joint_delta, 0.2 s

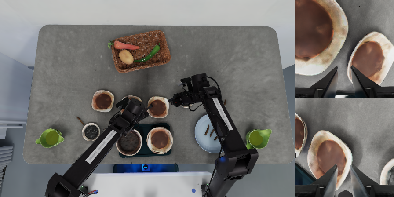R joints 7 126 101 -56 -37 -7, 433 -136 56, 2 60 -80, 30 -77 -57, 18. L joints -35 115 84 -33 5 -65, 379 6 51, 28 -34 -90, 41 -80 43, 19. Camera 303 -6 853, 18 -1 -98, -1 -100 1

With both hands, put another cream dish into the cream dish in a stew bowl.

R501505501507490497501 L494503504513543505501
